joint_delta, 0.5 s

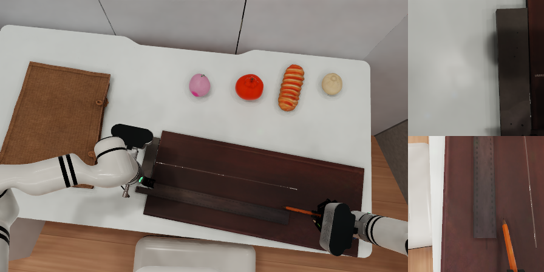R joints 5 56 55 107 -100 49 -64, 221 -299 89, 13 26 -96, 99 -10 11, 7. L joints -45 -93 -36 -85 -60 73 123, 256 171 22, -5 1 -100, -10 -99 0, 32. Camera 177 -14 971, 24 3 -97, 11 -99 0

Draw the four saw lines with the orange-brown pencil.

R506496501520461512550493 L503511496480518497479468
